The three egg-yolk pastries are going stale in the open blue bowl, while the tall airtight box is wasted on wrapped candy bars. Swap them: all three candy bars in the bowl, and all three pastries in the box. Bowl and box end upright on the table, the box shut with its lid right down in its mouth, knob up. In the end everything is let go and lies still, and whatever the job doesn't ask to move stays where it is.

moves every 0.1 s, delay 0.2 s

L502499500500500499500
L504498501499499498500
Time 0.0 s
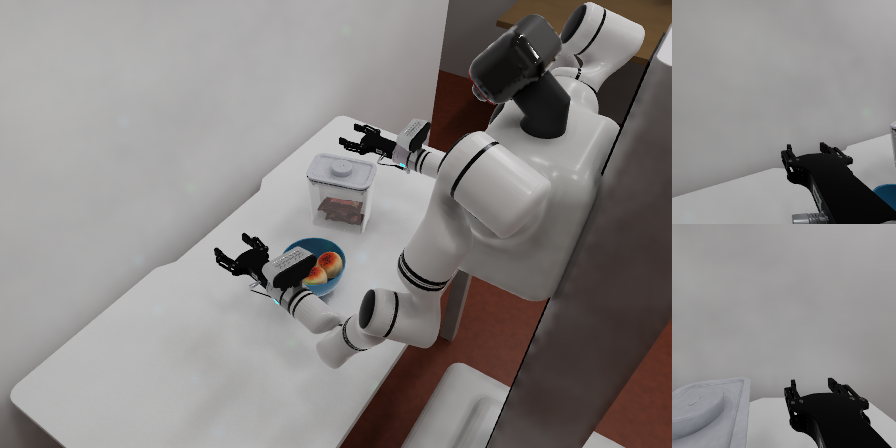C544 R508715555418503557557494582062e592664494 L445711451430504572572509569063e521664368

L506497501499498497500
L508497500499498495500
L515498501497495489500
L521498502495493485500
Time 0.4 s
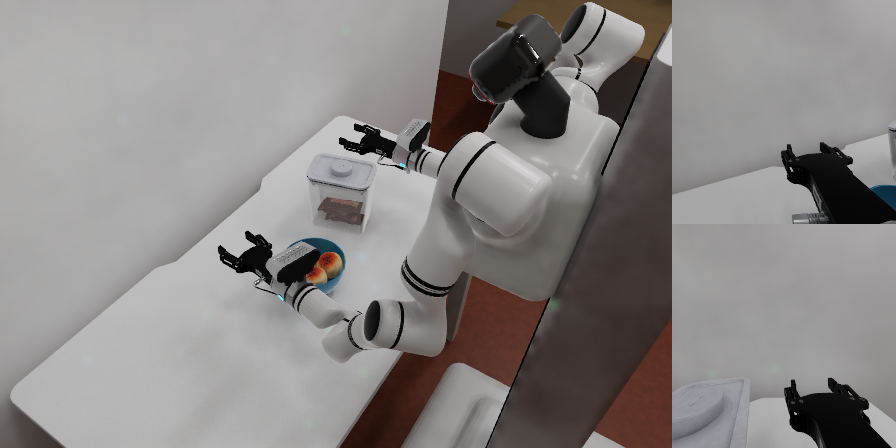C544 R508715555418503557557494582062e592664494 L448711452429508570571508570063e526664364

L530498506494491478500e580509503
L534502507493488474500e566507515
L537499512495486469500e517503513
L543503514492486464500e486503519
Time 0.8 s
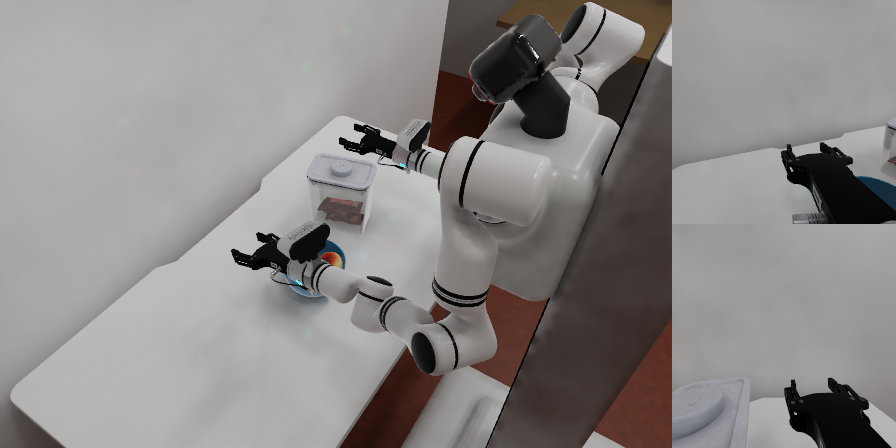C544 R508715555418503557557494582062e592664494 L455712451425530559563504578063e539666360

L556515518488487457500e466503534
L571527524486491451500e446499549
L579527529485494451500e437492562
L567516524486495459500e440483568
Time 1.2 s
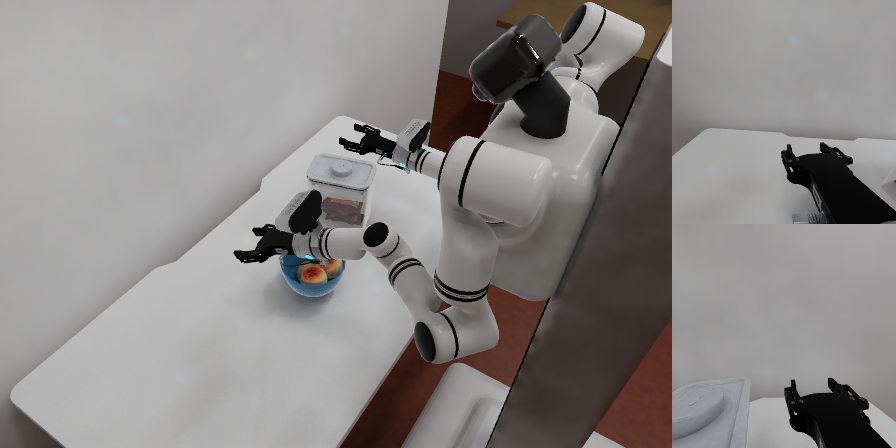C544 R508715555418503557557494582062e592664494 L460713450428558538540490591063e535666369

L547505517487493469500
L533504511489491474500
L532508509489490475500
L533509509489489475500
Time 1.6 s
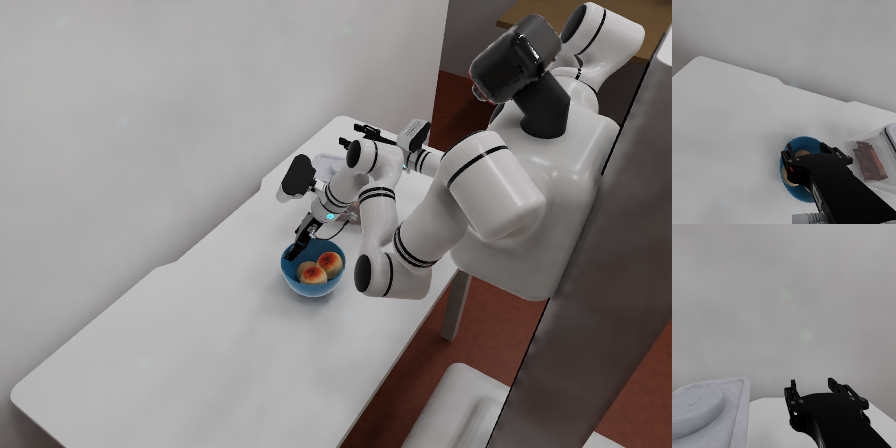C544 R508715555418503557557494582062e592664494 L481719457464592518523490597063e517659391

L531508508491491479500e484471535
L528508506492493482500e485473526
L515506504495495489500
L510504504497497494500
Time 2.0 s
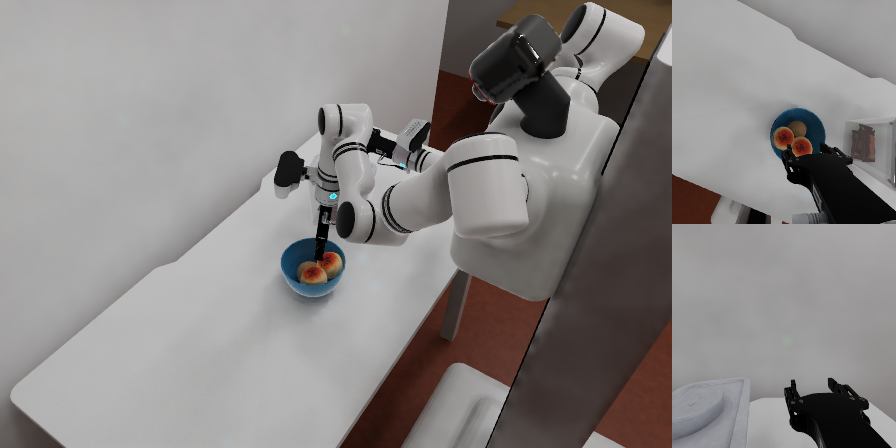C544 R508715555418503557557494582062e592664494 L494723460495600503508498600063e512650406

L506502502499498497500
L503500501e495496501
Le495497499
L498499500
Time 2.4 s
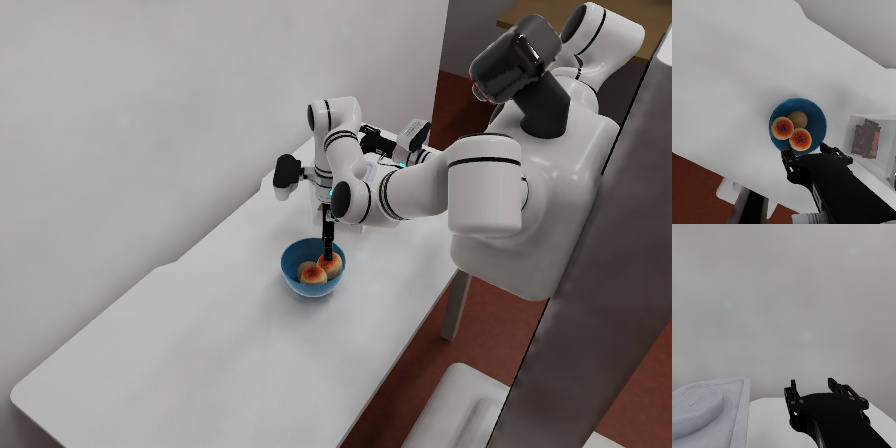C544 R508715555418503557557494582062e592664494 L498724460501600500504500600063e510646409

L498500500
hold
hold
hold
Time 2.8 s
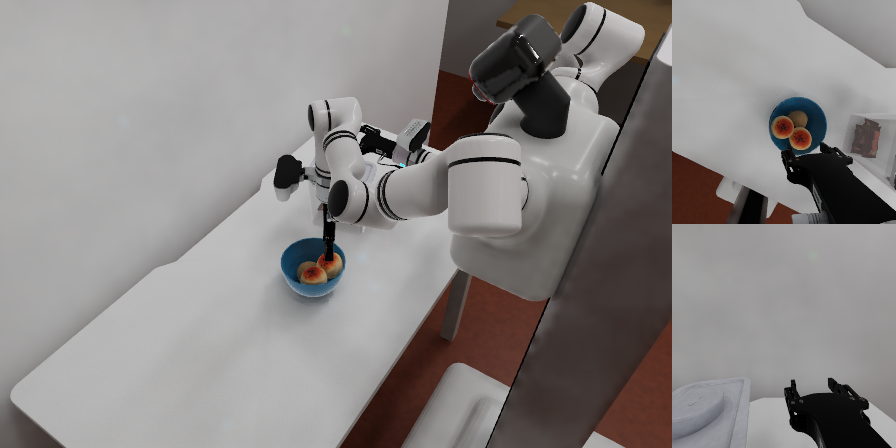C544 R508715555418503557557494582062e592664494 L497724460500600500504500600063e510645409

L499505501500495500500
L499510501500490500500
L500519501499483500500
L501525501499478500500e502498504
L501524500499487500500e499497502
L499520500
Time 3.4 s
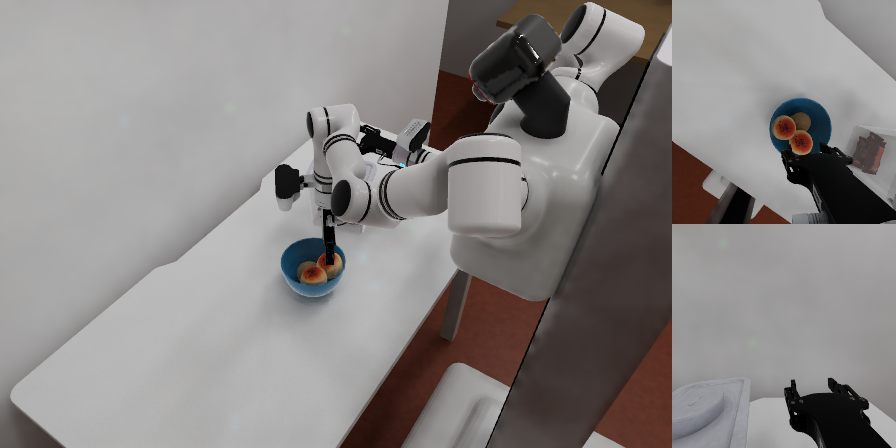C544 R508715555418503557557494582062e592664494 L497731461500600500480500598063e511645410

L498516500
L502514499
L502510500
L501507500e496496500
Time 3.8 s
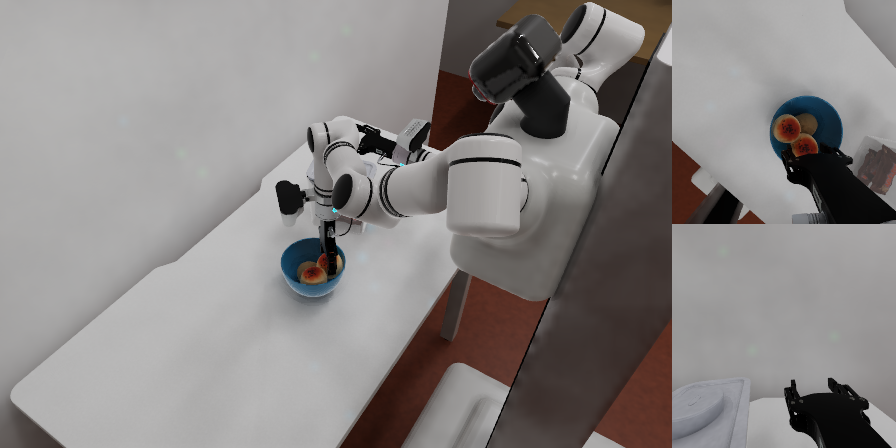C544 R508715555418503557557494582062e592664494 L496737461500600500477500597063e511645411

L501503500e494497499
L498500500
hold
hold
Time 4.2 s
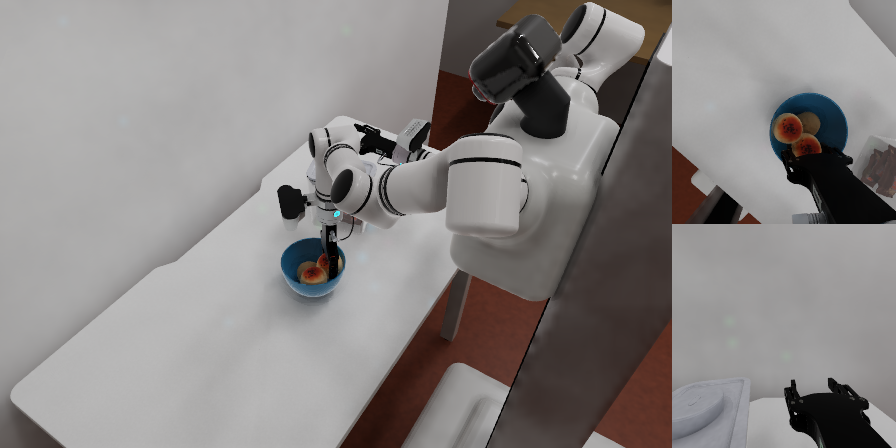C544 R508715555418503557557494582062e592664494 L496739461500600499478500597063e510644412

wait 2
L500500500500500500494
L500500500500500500494
L500500500500500500488
L500500500500500500488
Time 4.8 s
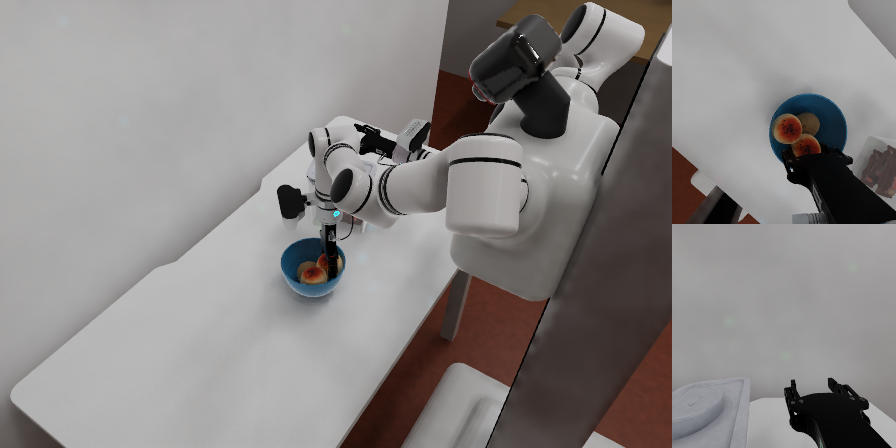C544 R508715555418503557557494582062e592664494 L496739461500600500478500597058e510644412

L499497500500500500488e492496497
L499495499500500500488e490495496
L495487500501500500494
L495483500501500500494
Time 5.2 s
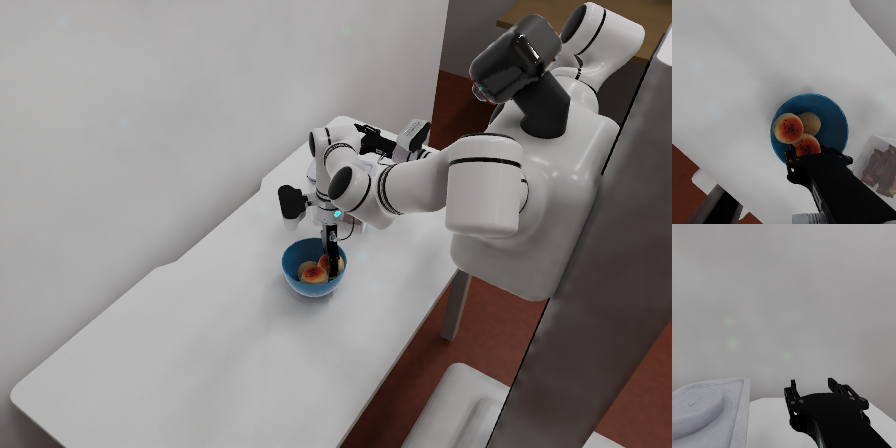C544 R508715555418503557557494582062e592664494 L497738461500600499478501597050e509643411

L496480500500500500494
L498478500501500500504
L504479503
L510482504502500500500e491494496
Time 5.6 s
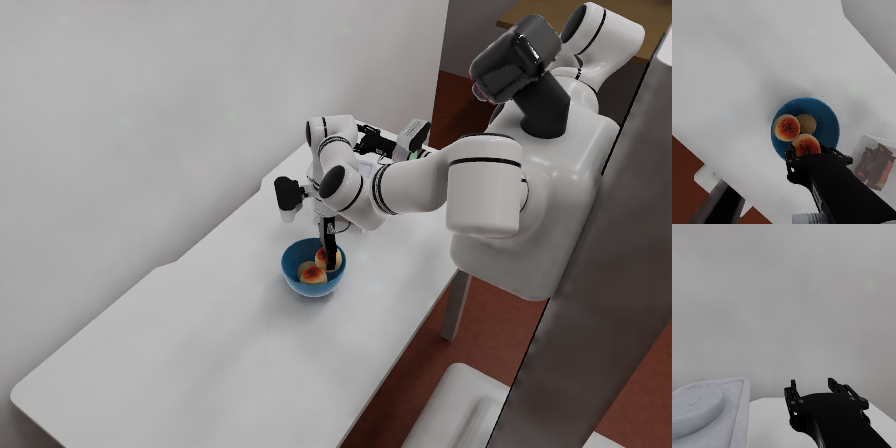C544 R508715555418503557557494582062e592664494 L496731461500600500478500597050e505641409

L526486511504501500500e496498497
L536487516506501501500
L551499521508502501500
L559509523509502501500
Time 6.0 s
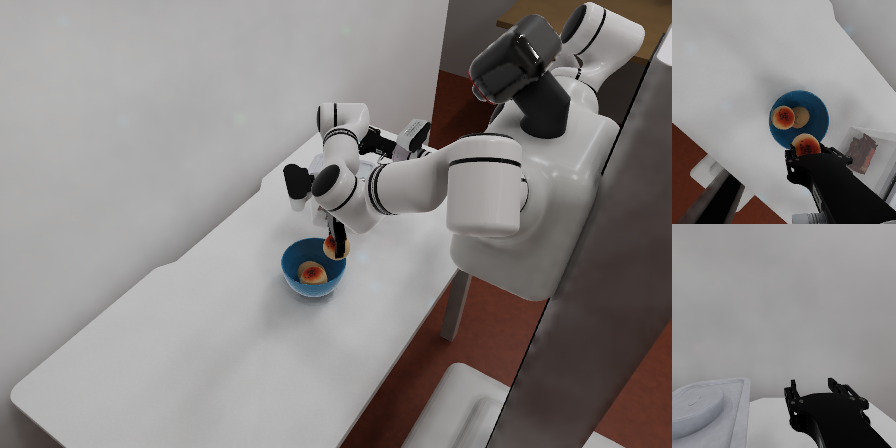C544 R508715555418503557557494582062e592664494 L504725465499600506476494597050e505642408

L557522521508502500500e520513505
L549530518507502500500e518509506
L529529511505501500500
L516526506503501500500
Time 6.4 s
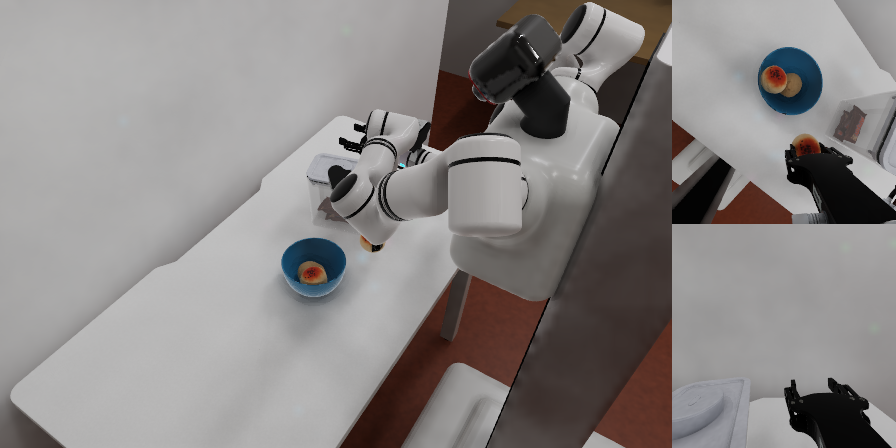C544 R508715555418503557557494582062e592664494 L525732473497599517477483596050e511646409

L504523501
L502521501
L501518501
L500516501
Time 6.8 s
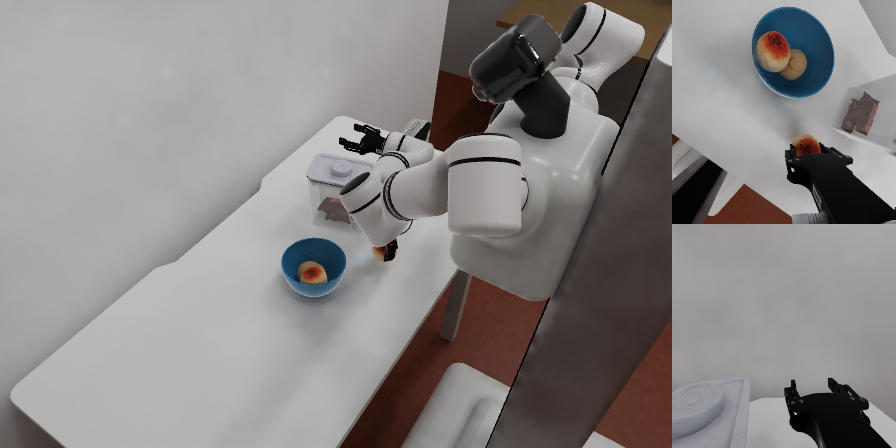C544 R508715555418503557557494582062e592664494 L529742475498598519478481596050e513646411

L500511501
L500507501
L501503501
hold
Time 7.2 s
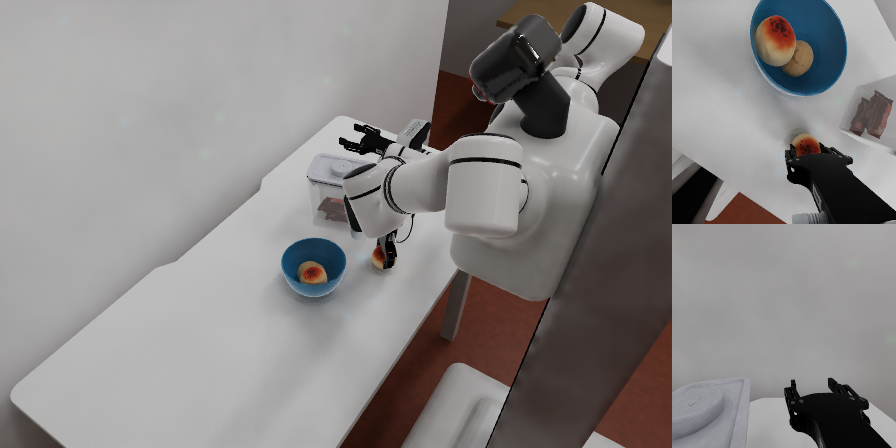C544 R508715555418503557557494582062e592664494 L529747475497598519478481596050e513644413

hold
hold
L501500500501500500514
L500500500501500500513
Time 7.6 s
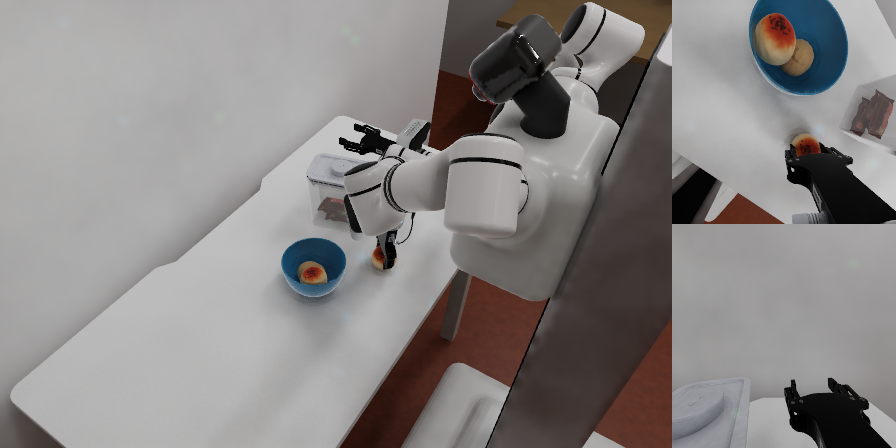C544 R508715555418503557557494582062e592664494 L529748475497598519478481596050e513644414

L500498499500500500509
L498495499e494491504
L500488498e488487504
L498482499
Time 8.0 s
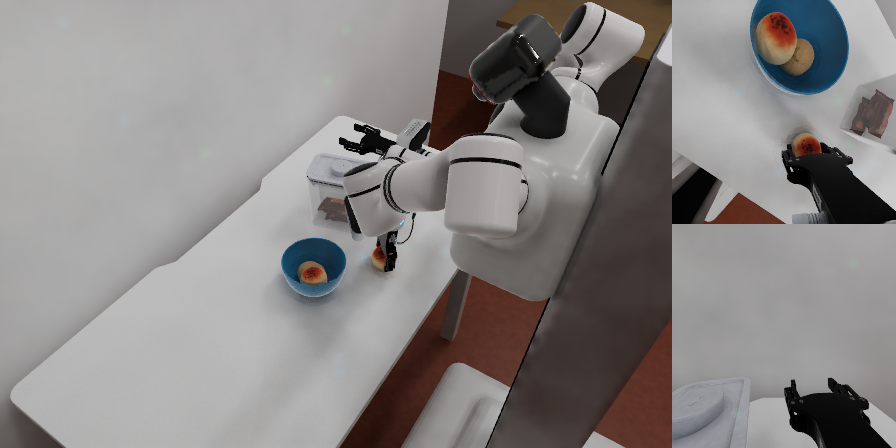C544 R508715555418503557557494582062e592664494 L530747474498598519477481596061e512643414

L498478497500502501500
L498475496500504501500
L493476495500510501500
L487478494499515501500
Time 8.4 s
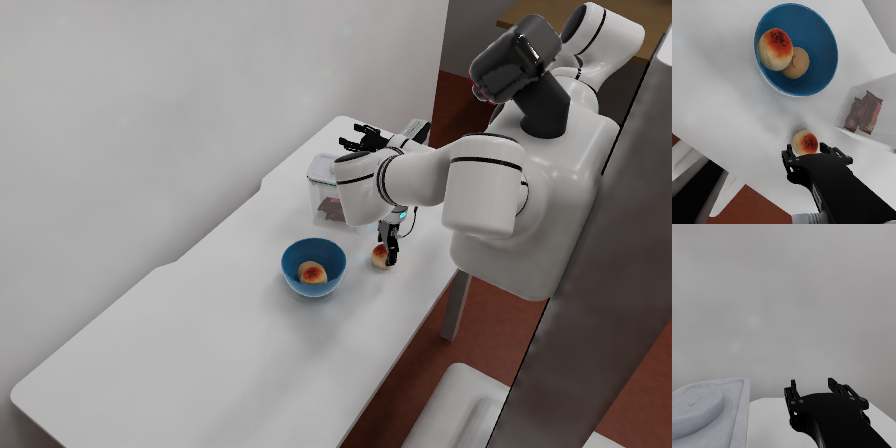C544 R508715555418503557557494582062e592664494 L530739473498598519481481596061e507638414

L476479490498525503500e474473494
L469478486497533504500e472471490
L464482485497535504500
L466486485497535503500
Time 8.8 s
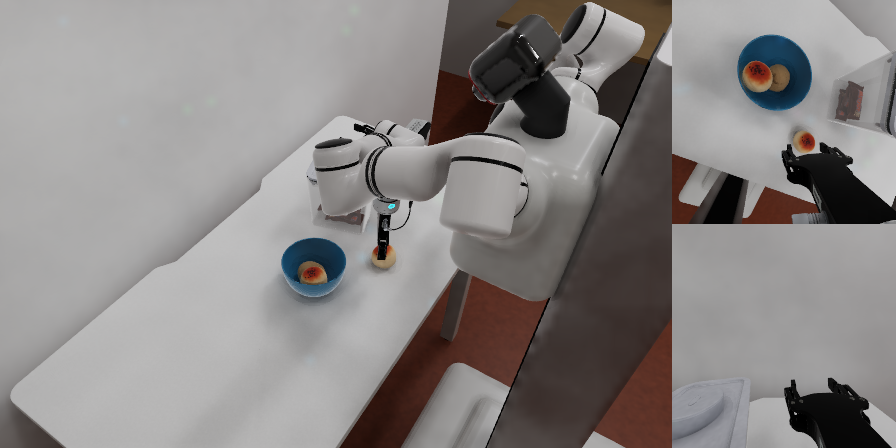C544 R508715555418503557557494582062e592664494 L523731469501599516519484597061e499630412

L467491484497535503500
L466493484497535504500
L467495483497535504500
L467495483496535504500
